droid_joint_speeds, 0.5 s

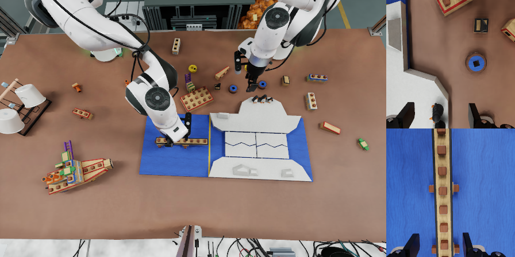R joints 22 42 21 -79 -16 119 -43, 582 -82 129, 0 -1 -100, 100 -2 0, 57. L joints -14 -14 -24 -150 -6 137 59, 336 274 173, 0 0 -100, -100 3 0, 69. Camera 826 30 936, -33 -2 -94, 0 100 -2

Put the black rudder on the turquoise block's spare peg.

[0.01, 0.10, -0.02, -0.01, -0.03, 0.10, 0.02, 0.36, 0.00, 0.00, 0.00, 0.00, 0.00, 0.00, 0.00, 0.21]
